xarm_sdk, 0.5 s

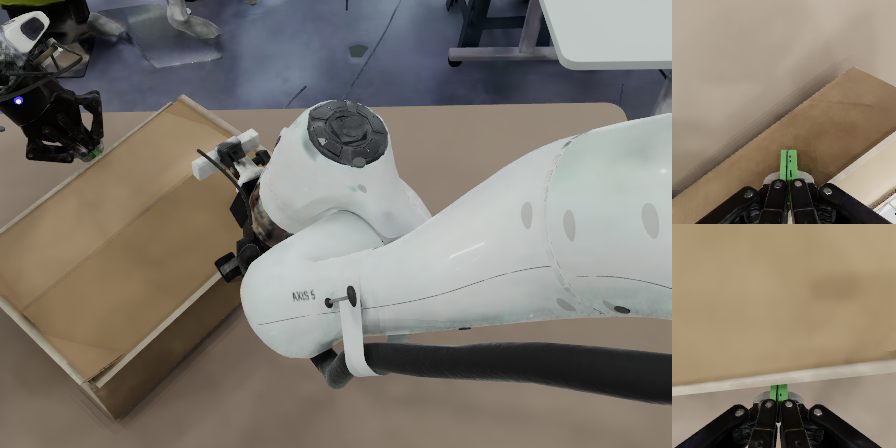R 419 8 91, 24 32 -91, 63 -77 -10, 0. L 604 222 89, -5 -52 -85, 36 -81 47, 0. Camera -99 -88 826, 62 -1 -78, -1 -100 0
right.set_servo_cartesian([418.8, 8.2, 90.7, -173.5, -23.0, 36.8])
right.set_gripper_position(0)
left.set_servo_cartesian([604.0, 222.4, 89.4, 151.3, 13.0, 17.0])
left.set_gripper_position(0)

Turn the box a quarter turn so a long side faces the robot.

right.set_servo_cartesian([399.2, 71.3, 92.5, -166.3, -21.7, 20.0])
left.set_servo_cartesian([618.0, 227.7, 91.4, 150.8, 13.9, 1.5])
